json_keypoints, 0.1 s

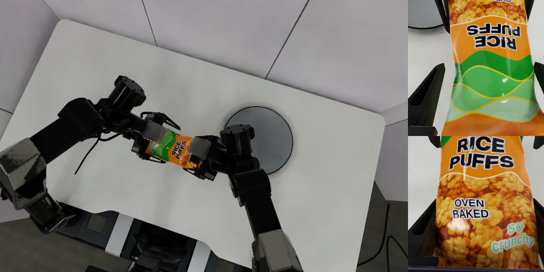R 311 -22 133, 0 78 -63, 100 -3 -3, 85. L 311 47 150, -4 -77 -64, -100 5 0, 95. Camera 236 -80 844, 18 6 -98, 33 -95 0
{"right": {"points": [310.9, -115.3, 208.2, 259.0, -20.5, 134.4, 363.6, -23.4, 131.3]}, "left": {"points": [315.5, 138.8, 227.4, 253.3, 49.6, 150.5, 368.6, 43.9, 150.5]}}

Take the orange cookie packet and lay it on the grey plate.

{"right": {"points": [310.9, -115.3, 208.2, 261.0, -20.5, 134.3, 361.5, -23.3, 131.4]}, "left": {"points": [312.3, 150.6, 258.1, 250.2, 60.2, 182.2, 366.4, 54.6, 183.0]}}
